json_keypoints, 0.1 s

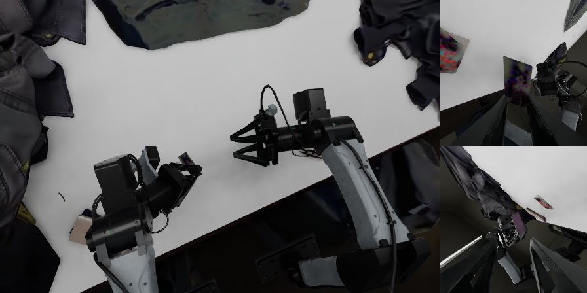R 412 -96 144, 18 95 -27, -79 -2 -61, 54. L 384 23 137, 1 -77 -64, 56 -52 64, 34. Camera 493 36 701, -12 -16 -98, -32 -93 19
{"right": {"points": [390.0, -209.9, 176.0, 440.9, -95.5, 166.6, 382.4, -97.0, 121.6]}, "left": {"points": [382.8, 115.5, 213.6, 398.7, 8.8, 154.4, 368.3, 37.0, 120.1]}}

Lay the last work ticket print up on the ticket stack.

{"right": {"points": [388.7, -212.4, 167.8, 440.4, -98.2, 158.1, 378.9, -98.6, 115.5]}, "left": {"points": [375.9, 102.5, 212.3, 381.3, 11.2, 130.8, 358.8, 46.9, 104.5]}}
